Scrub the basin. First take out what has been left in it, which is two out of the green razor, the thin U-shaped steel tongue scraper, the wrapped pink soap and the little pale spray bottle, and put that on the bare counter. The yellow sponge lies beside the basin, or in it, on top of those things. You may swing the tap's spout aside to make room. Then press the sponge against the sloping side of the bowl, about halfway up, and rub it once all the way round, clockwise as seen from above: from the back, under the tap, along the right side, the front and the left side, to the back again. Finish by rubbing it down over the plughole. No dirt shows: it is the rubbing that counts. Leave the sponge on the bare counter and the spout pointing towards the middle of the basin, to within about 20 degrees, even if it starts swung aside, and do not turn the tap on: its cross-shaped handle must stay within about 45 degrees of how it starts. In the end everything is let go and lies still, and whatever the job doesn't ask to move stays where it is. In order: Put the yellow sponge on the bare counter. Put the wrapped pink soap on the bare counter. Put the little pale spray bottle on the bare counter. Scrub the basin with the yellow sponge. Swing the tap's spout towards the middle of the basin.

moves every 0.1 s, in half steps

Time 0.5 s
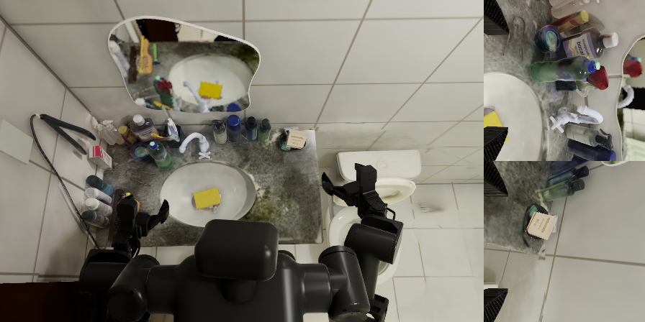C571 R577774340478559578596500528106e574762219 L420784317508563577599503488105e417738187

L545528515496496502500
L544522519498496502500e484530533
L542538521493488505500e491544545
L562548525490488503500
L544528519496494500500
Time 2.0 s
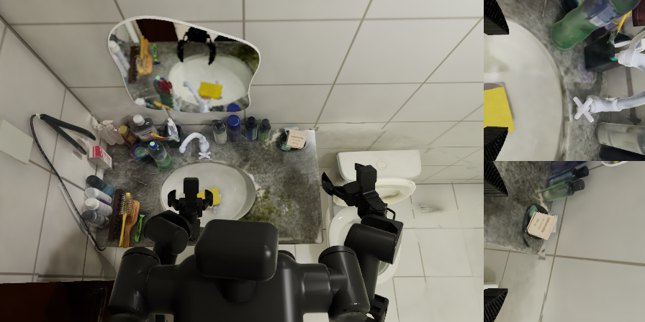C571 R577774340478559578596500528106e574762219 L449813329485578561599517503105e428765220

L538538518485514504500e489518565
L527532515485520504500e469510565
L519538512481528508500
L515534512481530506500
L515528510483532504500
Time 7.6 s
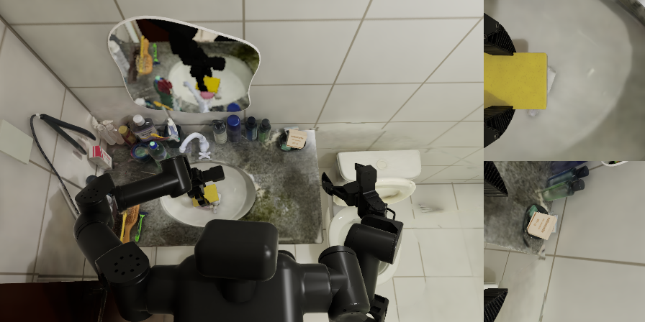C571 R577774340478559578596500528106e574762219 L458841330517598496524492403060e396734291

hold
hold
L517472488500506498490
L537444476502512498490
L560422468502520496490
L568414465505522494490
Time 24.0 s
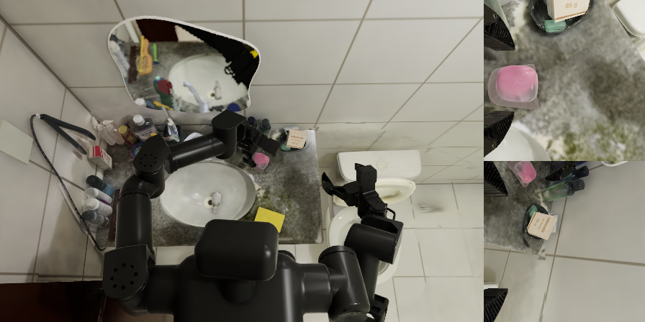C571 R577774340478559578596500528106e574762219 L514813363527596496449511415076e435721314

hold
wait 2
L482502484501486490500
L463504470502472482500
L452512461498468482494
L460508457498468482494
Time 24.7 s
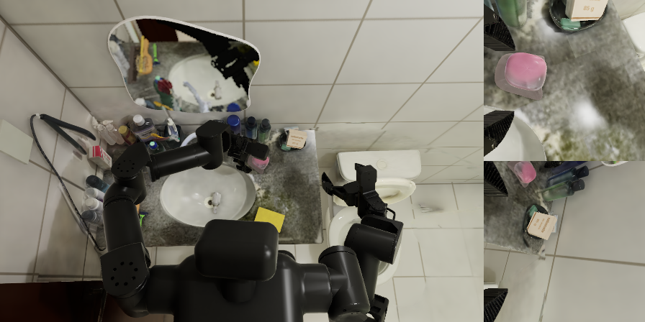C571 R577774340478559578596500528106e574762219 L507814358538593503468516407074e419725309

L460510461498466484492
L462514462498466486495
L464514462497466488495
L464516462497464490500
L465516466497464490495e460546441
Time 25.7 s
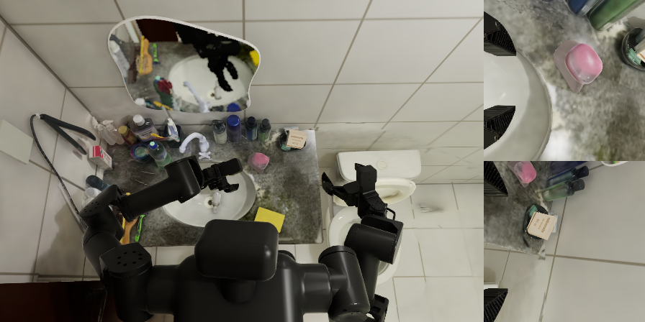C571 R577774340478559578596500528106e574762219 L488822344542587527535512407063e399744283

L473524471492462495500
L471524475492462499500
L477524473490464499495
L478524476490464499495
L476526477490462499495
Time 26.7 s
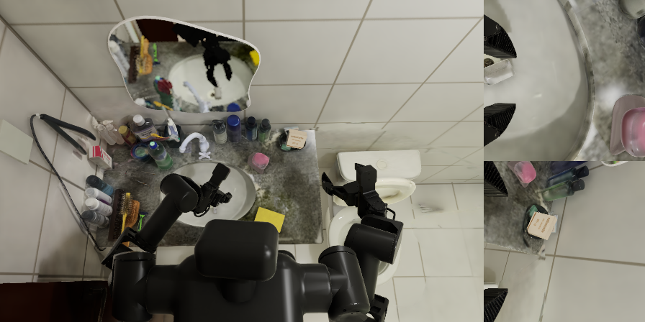C571 R577774340478559578596500528106e574762219 L475835333518592534586502449057e414764258

L478534478486462502500e541520470
L480532476484462502500e536514480
L485520490492478503500
L493518489492482501500
L487520489492478503500
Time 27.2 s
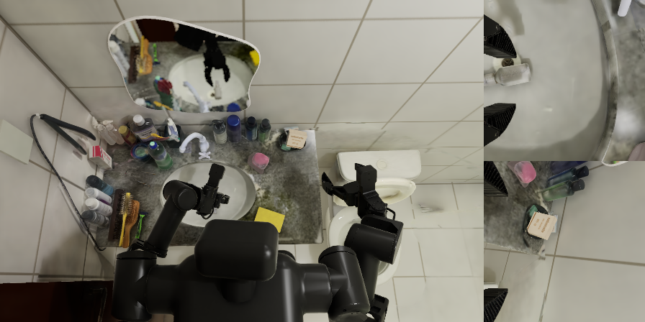C571 R577774340478559578596500528106e574762219 L471840330507595529596501472057e423767253

L490522485490478501500e508502497
L495514489494486501500e485496506
L490510495496490504500
L496508496496490502500
L496510496496488502500
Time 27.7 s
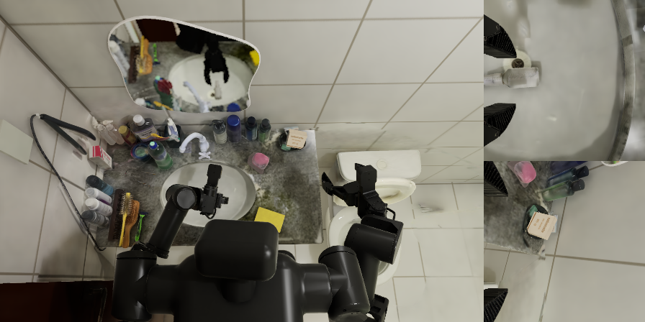C571 R577774340478559578596500528106e574762219 L469843328503597525599501484057e424768253

L495512493494490501500e487496509
L497512494494490501500e481494512
L488510497496490504500
L498508496498492502500
L498506498
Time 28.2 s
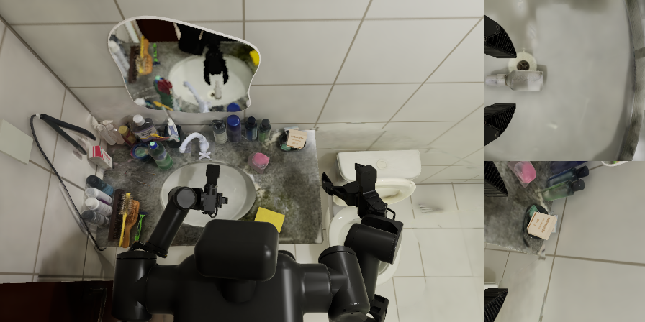C571 R577774340478559578596500528106e574762219 L468845327500598522600502492057e423767254

L498504498e494498503
Le491498505
hold
hold
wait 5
L501524506
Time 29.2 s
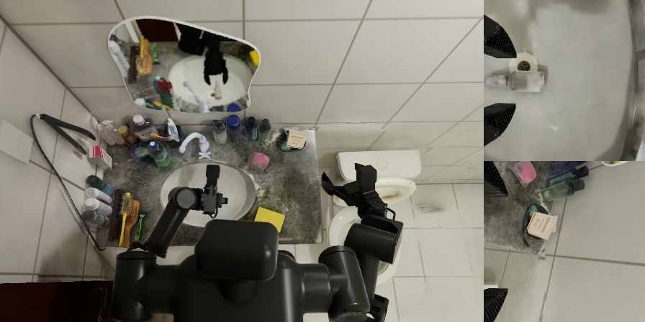C571 R577774340478559578596500528106e574762219 L468846327500598521600502493057e422767255

L501548512
L497558512498502500500
L497556512
L497548512
L499540508
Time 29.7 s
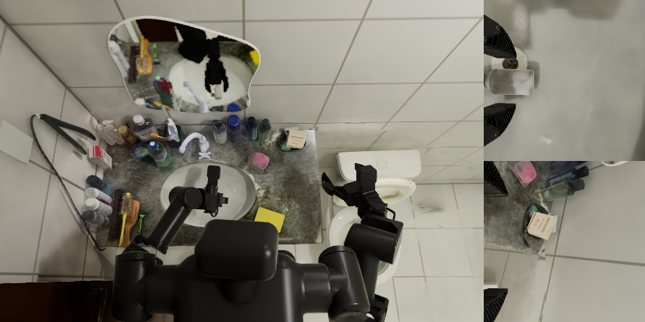C571 R577774340478559578596500528106e574762219 L468859330500598521600502492057e423767259

L501528506
L500520504
L502510502500500500461e495496513
L502504500500500500461e493496509
L498500502500500500469
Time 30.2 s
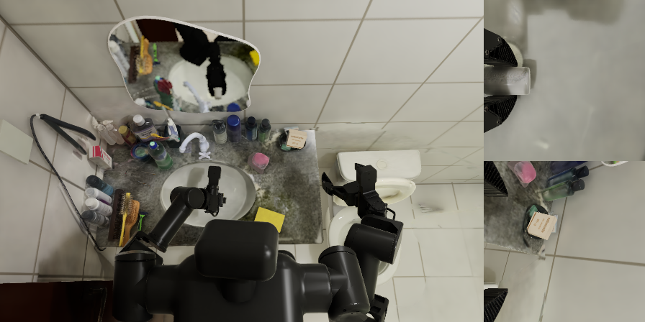C571 R577774340478559578596500528106e574762219 L468863331500598521600501492034e423766262

L500500500500500500484
L500500500500500500484
L500500500500500500484
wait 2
L500476498
L500452496
L503428494
L501418492
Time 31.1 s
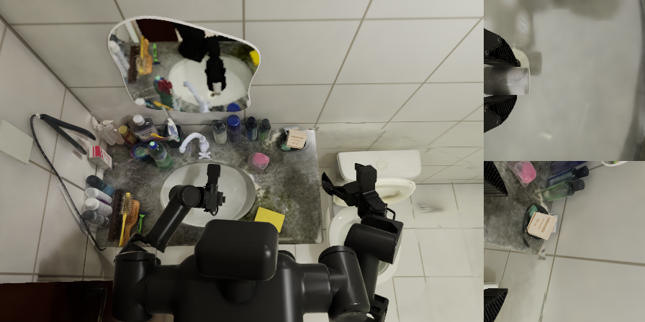C571 R577774340478559578596500528106e574762219 L468854329499598520600502492034e421766260

L502448496
L502484500
L500500496
hold
hold
L510468499500508498490
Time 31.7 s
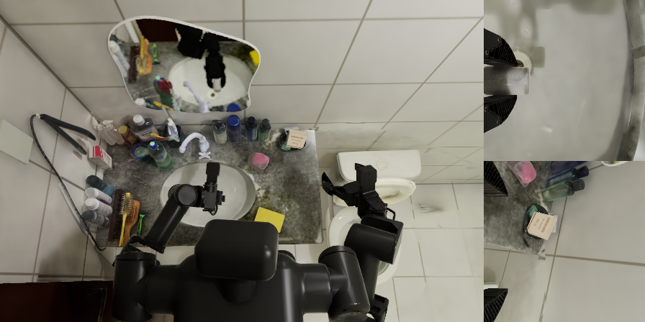C571 R577774340478559578596500528106e574762219 L468847329500598520600502491034e421766259

L518438500500514498490
L527412509504518496490
L533398514505522494490
L547398515505526494490e487484549
L554402518507528495490e483476565
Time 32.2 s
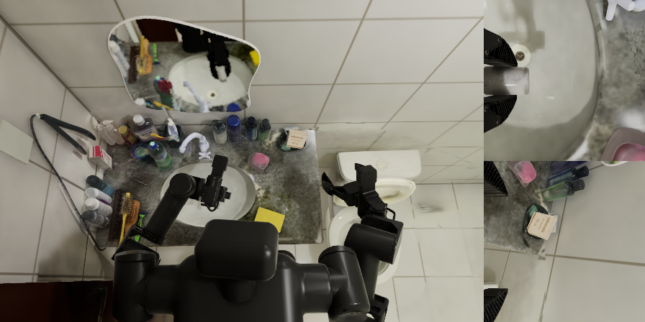C571 R577774340478559578596500528106e574762219 L477825329508598520596498473034e420764265

L559428514506528497490
L565452513504526496490
L565464509502524496490e508476559
L567476511502522496490e507472561
L567486513504522498490
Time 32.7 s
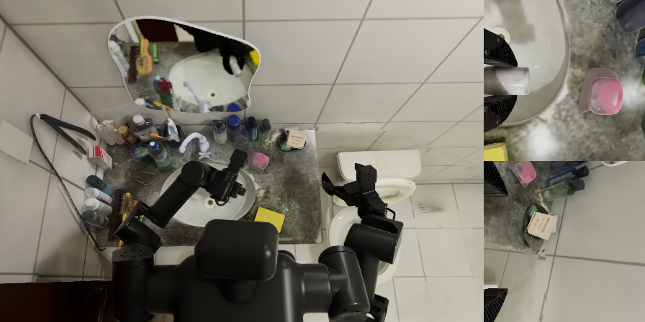C571 R577774340478559578596500528106e574762219 L493815331516596521588496453034e422759279

L571492512502522498490
L573494510502522496490e531474552
L571498512502520496490e526468555
L569500513504520498490
L571500512504520498490
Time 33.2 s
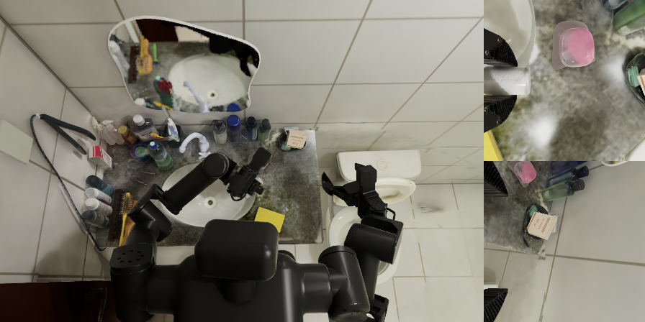C571 R577774340478559578596500528106e574762219 L512814334523595519577494437034e432753290

L573498510502520498490
L571498510502520498490e539458550
L569508511502520498490e535452552
L563518517506520501490
L541514510504514500490
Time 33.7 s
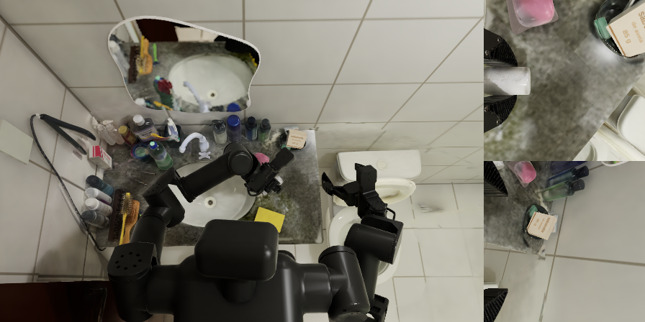C571 R577774340478559578596500528106e574762219 L529816335529594516565493424034e442746299

L518526504
L501542506e499488512
L500540498e497488510
L494530503
L496514504500500502518
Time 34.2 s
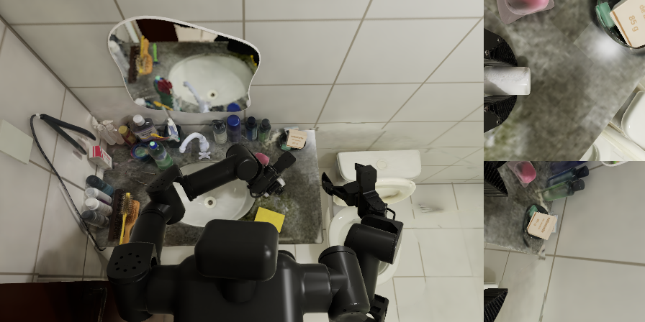C571 R577774340478559578596500528106e574762219 L531824336529594516564493424035e443744301

L498504504500500500518
L502498502500500500515
L500500502502500500506
hold
hold
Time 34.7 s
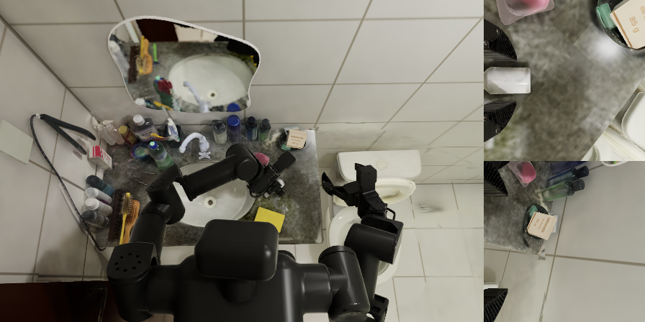C571 R577774340478559578596500528106e574762219 L531824336529594516564493424050e443744301

hold
hold
L498480500
L494460497
L494440495
L492428497
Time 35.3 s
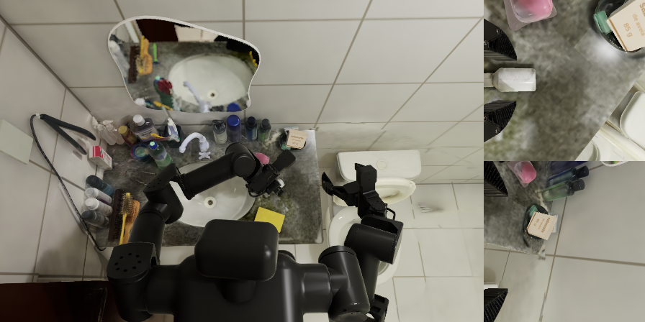C571 R577774340478559578596500528106e574762219 L529816334528595516564494424051e441743302

L498452502e486480517
L502482504e491484513
L496500504
hold
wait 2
L497498488500512502505
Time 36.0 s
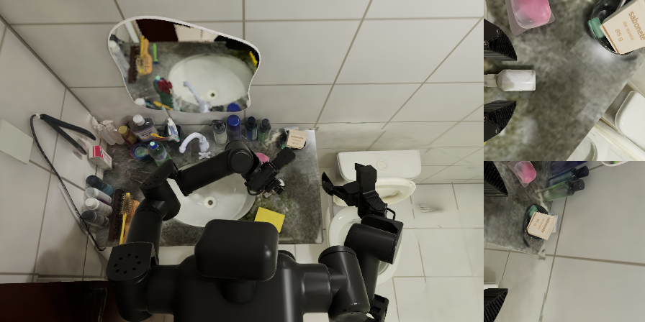C571 R577774340478559578596500528106e574762219 L529812334529594516563494423051e440740304

L493498475500522504505
L489498469502530504509
L488500464504536504507e485464525
L486500464503538506510e487456529
L483500468505536507507
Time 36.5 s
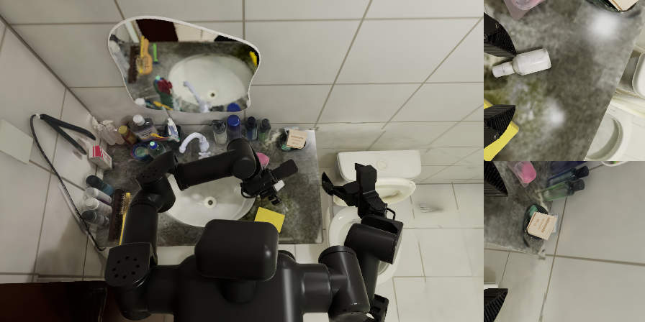C571 R577774340478559578596500528106e574762219 L527811325529595508538496408062e438734308

L484500466503536506510
L486500462501538506507e495458524
L486498464504536504510e497452526
L483500468505536507507
L484502466503538506510
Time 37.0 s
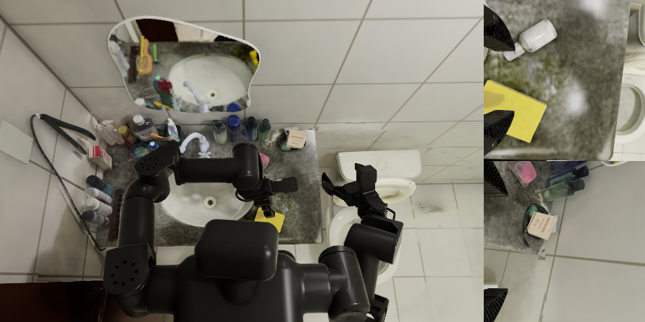C571 R577774340478559578596500528106e574762219 L523812315526597500507498400075e437725313

L488498464504538504508
L490498479504522502505
L492500481502518504507
L492500479502522504506e509470511
L494498477502522502505
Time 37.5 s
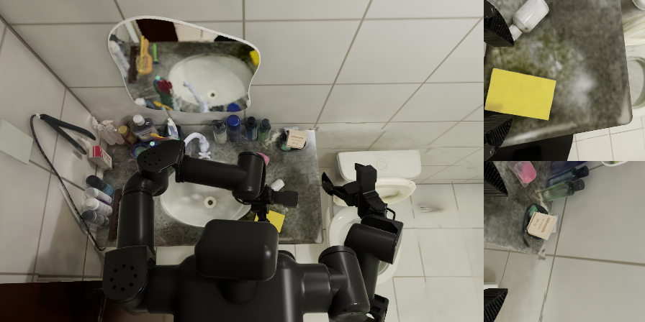C571 R577774340478559578596500528106e574762219 L521811309523597495485499401085e438719315

L495500489502514502500
L497500490502512502506
L497500488502512502506
L497500488502512500505
L497500492502510500500
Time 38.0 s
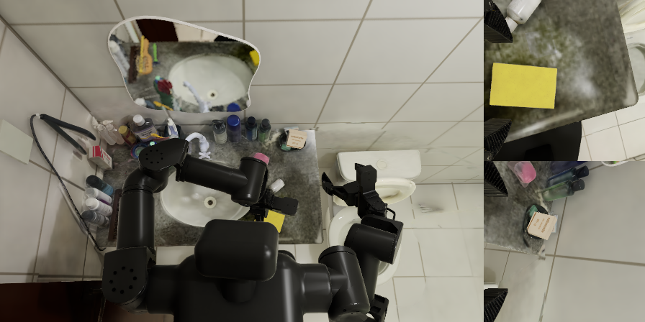C571 R577774340478559578596500528106e574762219 L520812306521598494474500403092e439715316

L497500492500510502500
L497500492500510502500
L499498492502510500500
L499500494
Le500508498
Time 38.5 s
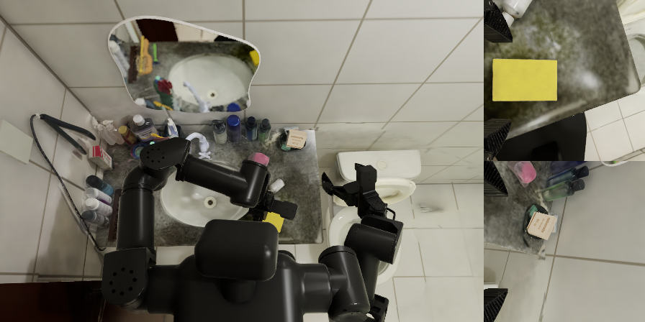C571 R577774340478559578596500528106e574762219 L519811304520598493468500405092e440713317

hold
hold
hold
hold
L506524497
L513548495
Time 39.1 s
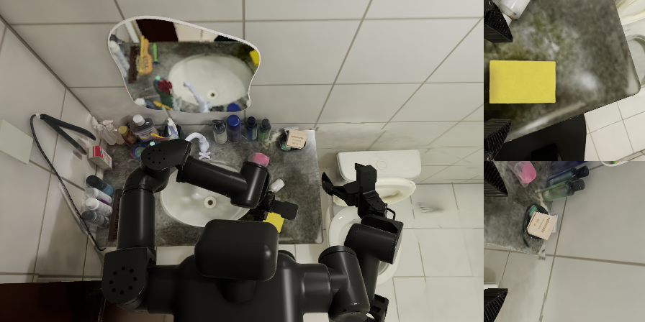C571 R577774340478559578596500528106e574762219 L520814304520598494468501405092e440716316

L513560493
L511556493
L509548495e508548481
L507542495e504548480
L505532492
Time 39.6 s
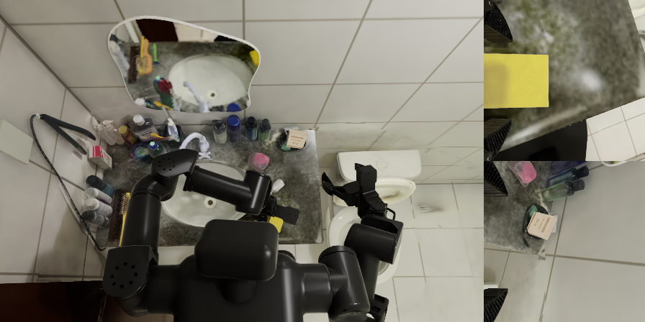C571 R577774340478559578596500528106e574762219 L523826303520598493467500405092e443725313

L504522496
L502512498500498500460
L500506500500500500460
L500502502500500500460
L500502502500500502477
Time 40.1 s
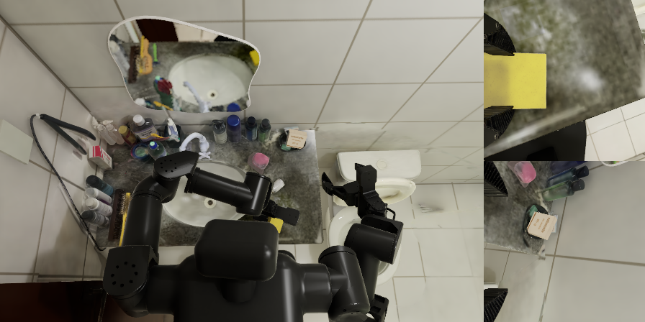C571 R577774340478559578596500528106e574762219 L523828302520598493468500405061e444726312

L500502502500500502485
L500502502500500500485e496508496
L498500502500500500485e494508497
hold
hold
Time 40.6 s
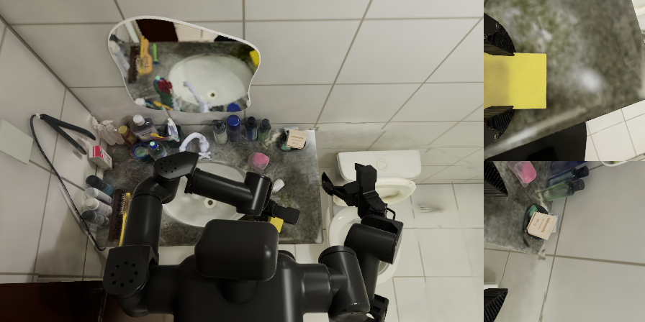C571 R577774340478559578596500528106e574762219 L523828303520598493468500405061e443727312

L496476500
L494452501
L499426508
L499412510
L503442508
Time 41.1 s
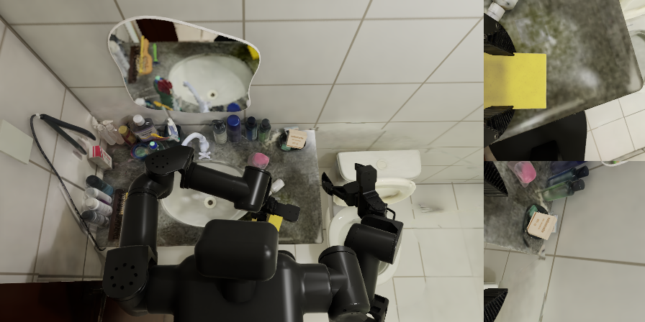C571 R577774340478559578596500528106e574762219 L521815302519598493468499405061e441722314

L505476507
L502496502
L502498502
L502498502
L502498502
L502498502
hold
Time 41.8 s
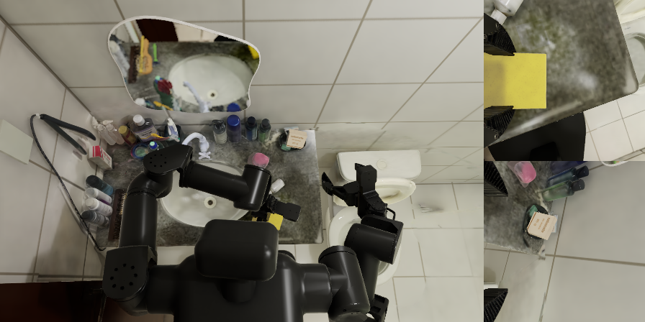C571 R577774340478559578596500528106e574762219 L522813303519598493468500405061e440721314

hold
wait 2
L474504513506496499490
L447510526512494499490
L452510519508494501490
L454510515508496501490
